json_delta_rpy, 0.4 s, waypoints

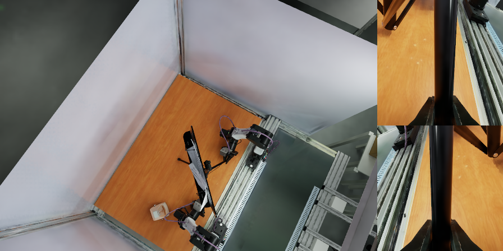R 167 -148 64, -15 92 -37, 93 0 -36, 12. L 165 139 58, -15 -92 -35, -93 1 36, 12. Camera 284 131 1734, 13 -21 -97, -86 -51 0

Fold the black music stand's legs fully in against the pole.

{"right": {"position": {"x": 36.3, "y": 27.0, "z": 40.0}, "rotation": {"roll": 11.8, "pitch": -5.8, "yaw": 0.2}, "grip": 0.00}, "left": {"position": {"x": 33.2, "y": -26.9, "z": 40.0}, "rotation": {"roll": -11.3, "pitch": -5.9, "yaw": -0.7}, "grip": 0.00}}
